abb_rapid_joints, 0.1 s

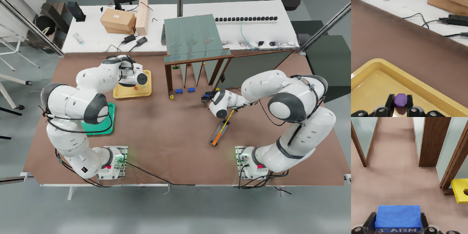R joints 25 26 9 -132 -131 148 153, 496 -236 17, 71 5 -70, 9 -100 2, 56. L joints -44 27 26 -119 72 148 -126, 654 406 125, 59 49 -64, 65 -76 2, 17. Camera -33 28 1051, 32 1 -95, -1 -100 -2
T_ROB_R: MoveAbsJ [25.3,25.9,8.8,-132.3,-131.4,147.8,152.9], vmax, fine, tool0;
T_ROB_R: g_MoveTo 56.0;
T_ROB_L: MoveAbsJ [-43.5,27.1,26.1,-118.9,71.6,148.2,-126.0], vmax, fine, tool0;
T_ROB_L: g_MoveTo 17.3;

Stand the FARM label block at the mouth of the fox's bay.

T_ROB_R: MoveAbsJ [25.2,22.3,8.8,-133.9,-130.8,149.2,151.9], vmax, fine, tool0;
T_ROB_R: g_MoveTo 15.2;
T_ROB_L: g_MoveTo 0.1;
